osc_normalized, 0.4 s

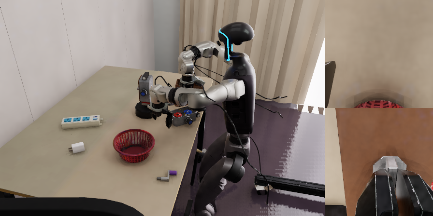R 245 -43 96, 3 0 -100, -65 76 -2, 7. L 275 205 97, -2 -22 -98, -91 40 -7, 81. Camera -97 1120 756, 32 -80 -51, -93 -37 0

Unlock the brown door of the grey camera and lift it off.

[0.031, -0.307, -0.047, -0.010, 0.006, -0.209, 1.00, 0.000, 0.000, 0.000, 0.000, 0.000, 0.000, -1.00]
